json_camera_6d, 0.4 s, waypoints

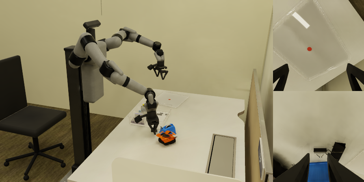R 107 240 1725, 13 92 36, -13 -35 93, 27. L 191 -114 2219, 0 94 34, -42 -31 86, 89. Camera 850, 0 -94 -34
{"right": {"position": [0.107, 0.240, 1.725], "rotation": [-0.983, 0.165, -0.081, -0.135, -0.346, 0.928], "gripper": 0.027}, "left": {"position": [0.191, -0.114, 2.219], "rotation": [-0.909, 0.146, -0.391, -0.417, -0.308, 0.855], "gripper": 0.089}}

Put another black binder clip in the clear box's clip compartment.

{"right": {"position": [0.108, 0.257, 1.734], "rotation": [-0.982, 0.171, -0.078, -0.135, -0.351, 0.927], "gripper": 0.027}, "left": {"position": [0.191, -0.114, 2.219], "rotation": [-0.909, 0.146, -0.391, -0.417, -0.308, 0.855], "gripper": 0.089}}
